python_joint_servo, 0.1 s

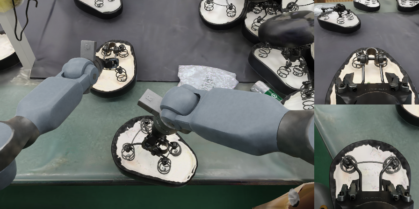R joints -129 -77 77 84 105 -36 -11, 534 46 130, 14 30 -95, 91 -41 0, 51. L joints -18 -69 67 -33 -100 20 -11, 883 253 116, 79 -3 -62, -4 -100 -1, 75. Camera 137 -25 944, 55 6 -83, 11 -99 0
right.servo_j([-2.248, -1.342, 1.350, 1.467, 1.825, -0.627, -0.194])
right.gripper.move(0.051)
left.servo_j([-0.309, -1.206, 1.172, -0.580, -1.744, 0.353, -0.189])
left.gripper.move(0.075)

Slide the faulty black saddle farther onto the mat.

right.servo_j([-2.180, -1.296, 1.277, 1.539, 1.949, -0.586, -0.123])
right.gripper.move(0.011)
left.servo_j([-0.334, -1.086, 1.153, -0.813, -1.766, 0.348, -0.299])
left.gripper.move(0.069)
